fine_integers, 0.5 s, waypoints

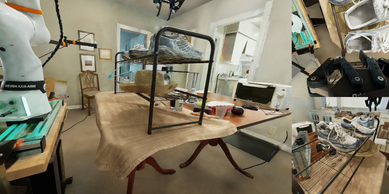R 505 -204 480, -22 1 -98, 93 -31 -21, 42. Camera 206 -653 262, 46 86 -23, 89 -46 6
50475,-20432,48032,-24219,-17632,2571,4234

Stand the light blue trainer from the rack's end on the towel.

48660,-19790,39628,-25080,-16012,2521,4254
